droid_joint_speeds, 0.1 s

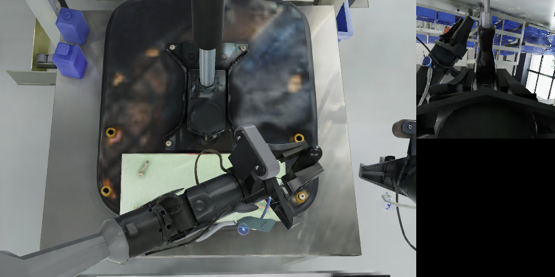R joints -6 55 -42 1 54 -1, 225 -322 127, 48 -6 -87, 12 99 0, 23. L joints -63 91 -59 9 -14 -16, 212 -148 215, 40 -89 -22, 89 43 -13, 25. Camera 27 3 919, 30 0 -95, -2 -100 0

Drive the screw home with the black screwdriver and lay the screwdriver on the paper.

[0.00, 0.00, 0.00, 0.00, 0.00, 0.00, 0.72, 0.05, 0.01, -0.22, 0.07, 0.86, 0.06, 1.00]
